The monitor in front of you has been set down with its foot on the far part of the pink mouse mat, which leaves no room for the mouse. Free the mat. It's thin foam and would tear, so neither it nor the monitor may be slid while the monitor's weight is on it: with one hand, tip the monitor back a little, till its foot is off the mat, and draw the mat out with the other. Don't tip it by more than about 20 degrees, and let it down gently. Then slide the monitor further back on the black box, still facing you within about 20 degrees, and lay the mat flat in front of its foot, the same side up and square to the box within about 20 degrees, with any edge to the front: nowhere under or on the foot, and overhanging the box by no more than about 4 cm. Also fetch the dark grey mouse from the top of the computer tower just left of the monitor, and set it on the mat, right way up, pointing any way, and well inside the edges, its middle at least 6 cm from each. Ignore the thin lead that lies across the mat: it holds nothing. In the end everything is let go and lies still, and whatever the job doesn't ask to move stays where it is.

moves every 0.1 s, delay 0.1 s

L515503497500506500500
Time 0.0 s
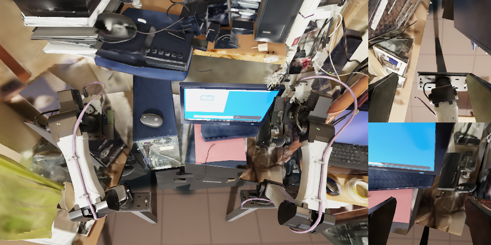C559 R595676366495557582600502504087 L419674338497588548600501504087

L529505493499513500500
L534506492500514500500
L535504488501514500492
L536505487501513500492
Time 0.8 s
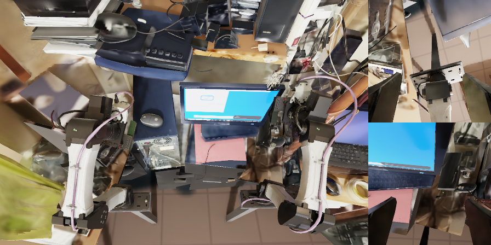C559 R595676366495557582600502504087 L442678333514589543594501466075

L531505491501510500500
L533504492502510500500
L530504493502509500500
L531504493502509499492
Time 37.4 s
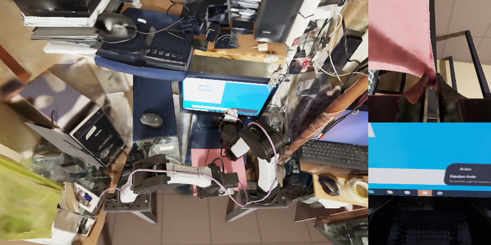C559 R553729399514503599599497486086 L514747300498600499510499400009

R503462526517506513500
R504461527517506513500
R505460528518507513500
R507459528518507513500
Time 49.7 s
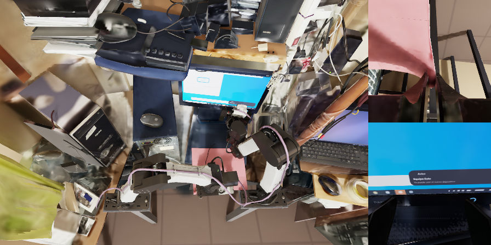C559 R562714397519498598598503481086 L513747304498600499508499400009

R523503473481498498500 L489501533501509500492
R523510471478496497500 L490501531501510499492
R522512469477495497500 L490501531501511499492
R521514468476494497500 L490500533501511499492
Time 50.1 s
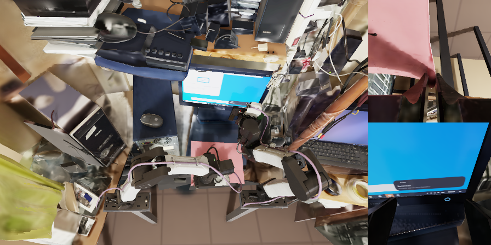C559 R571705390520504598598505480086 L510748312497600499503499400009

R520516468476494496500 L492500534502510498492
R519515468475493497500 L493500533502510498492
R518508469476493498500 L494501531502510498492
R516501471479493499500 L496502529502509498492
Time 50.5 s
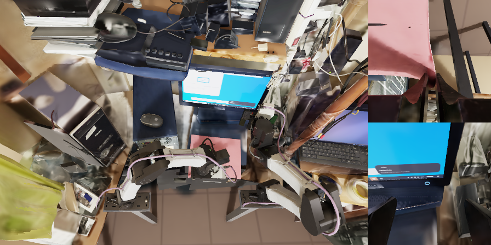C559 R582702380519520596598501480086 L507748323497600498496498400009

R507503478483493500500 L499502522502507498492
R504507479483493500500 L502503518502505498492
R503508482484493500500 L505504515502504498492
R505500483487495500500 L506504515502503498492
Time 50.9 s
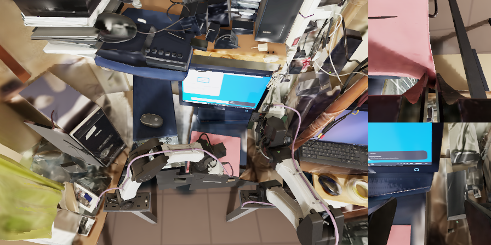C559 R586701374517530594598500482086 L505748327497600498492498400009

R503495485491495500500 L507505515502502498492
R501495488492495500500 L508503514503502498492
R500496490493495499500 L510502514503502497492
R500496491493495499500 L510501514503502497492
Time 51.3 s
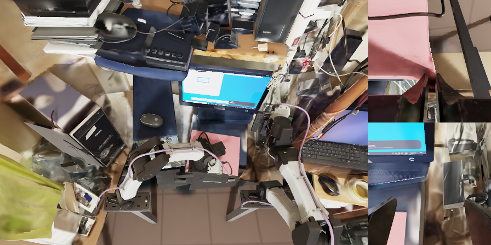C559 R590700370515538591599501483086 L504749328495600497491497400009

R500494492495495499500 L510501514503501497492
R501492492495495499500 L509501514503501497492
R500492493496496499500 L509501513503501497492
R498493495497496499500 L509501512503501497492
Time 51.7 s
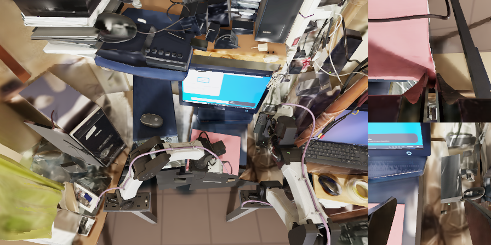C559 R591699368514541590599501484086 L505749329496600497490497401009

R496495497498496499500 L509501512503501497492
R496495498498496499500 L509501511503501497492
R496494499498497499500 L509501511503501497492
R496494499499497498500 L508501509503501498492
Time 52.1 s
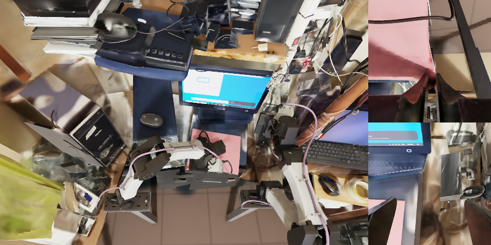C559 R591700367513542590599501485086 L506750331497600498490498401009

R496493500499497498500 L505500506
R497495500499497499500 L503500503
R497498500
R498501500
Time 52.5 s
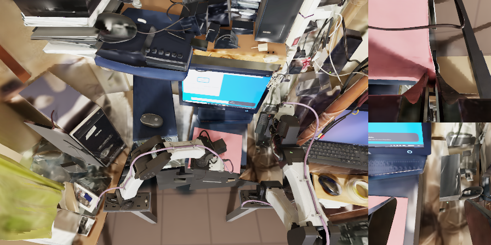C559 R591697367512542590599500486086 L507750332498600500489500401009

R498502500
hold
hold
hold
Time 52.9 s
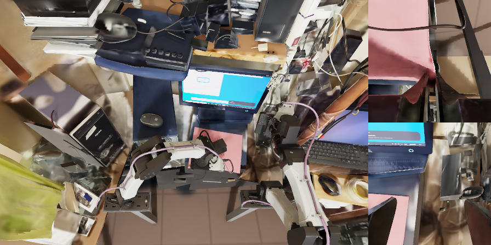C559 R591697367511543590599500487086 L507750332498600500489500401009

L499500499499500500522
L499500499499500500522
L499500499499500500518
hold
hold
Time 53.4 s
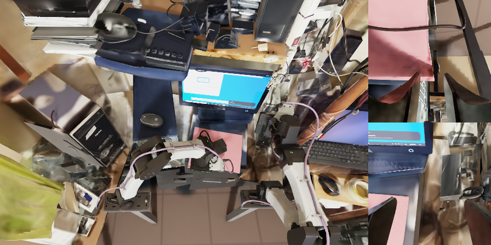C559 R591697367511543590599500487086 L507750332498600500489500401030

hold
hold
L499485498
L499470496
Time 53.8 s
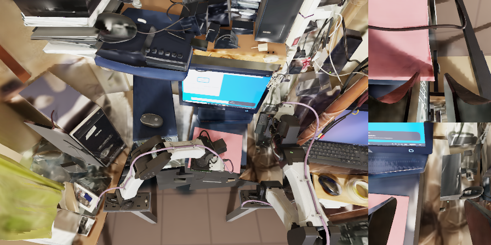C559 R591697367511543590599500487086 L507750332498600500489500401030

L498458494
R485496497501495500500 L492451490501496498507
R471492494502489500500 L487446486501492496507
R459489491502485501500 L484443484502488493505
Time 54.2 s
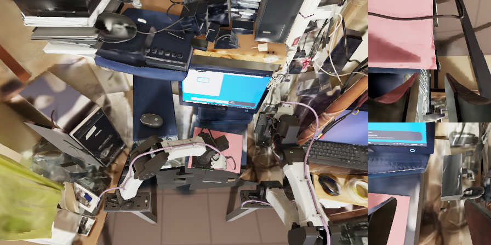C559 R586697367506542590600500493086 L508740333500600501491501400036

R472493492501490501500 L486456485501489495500
R473492490501491501500 L485461484500487495509
R471492489501490501500 L483464482499486495509
R462490488501487501500 L482458481500484492505
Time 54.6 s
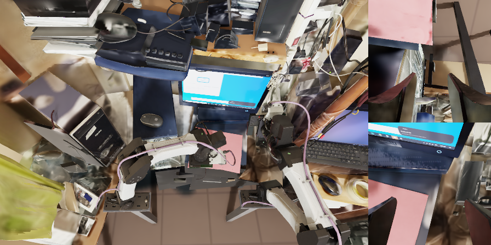C559 R576695366493541591600500508086 L506729331506600504499504400042

R476492491501493501500 L484464483500486493500
R477492491500494501500 L483465482499486493508
R474494491500493501500 L481468481498485494508
R465491490501489501500 L480464480498483493505
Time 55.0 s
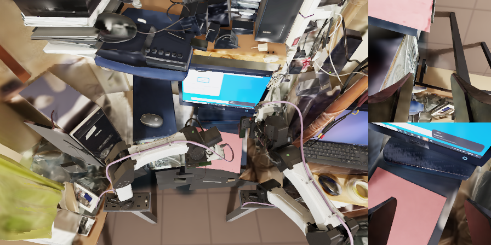C559 R564691363478539589597501524086 L504718329514599508511506401050

R477495494500494500500 L483469483499486493500
R477495495500494500500 L482467484499485492509
R473493495501493501500 L481466485499484492509
R465490493501489501500 L479462484500483491505
